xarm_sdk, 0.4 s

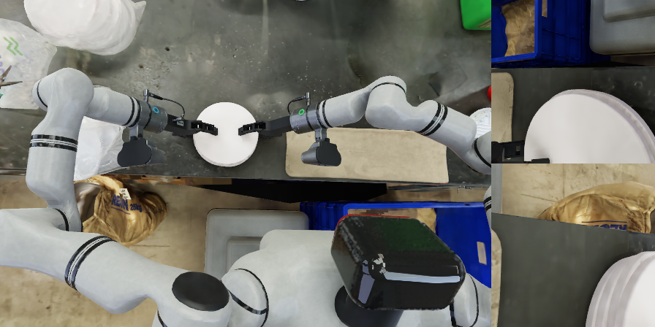R 311 119 35, -3 62 -78, -3 78 62, 62. L 305 245 37, 2 -62 -78, -4 78 -62, 62. Camera 140 203 723, 13 -10 -99, 3 -99 10
right.set_servo_cartesian([311.4, 118.6, 35.0, 141.4, -0.5, -177.7])
right.set_gripper_position(850)
left.set_servo_cartesian([305.1, 245.5, 37.3, -141.5, -0.4, -177.5])
left.set_gripper_position(850)

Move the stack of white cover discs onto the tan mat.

right.set_servo_cartesian([311.8, 124.3, 54.3, 140.2, -0.1, -177.5])
left.set_servo_cartesian([305.2, 239.3, 56.0, -140.2, -0.2, -178.0])
left.set_gripper_position(847)
